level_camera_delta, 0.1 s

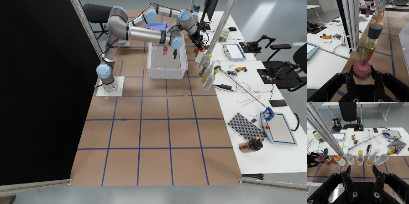R 388 663 904, 64 77 0, 1 0 -100, 75. L 506 906 1266, 25 71 -67, -94 0 -35, 54. Camera 995, -1 87 49, 100 1 0

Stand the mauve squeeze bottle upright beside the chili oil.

R500500500500500500501 L500501500500500500521
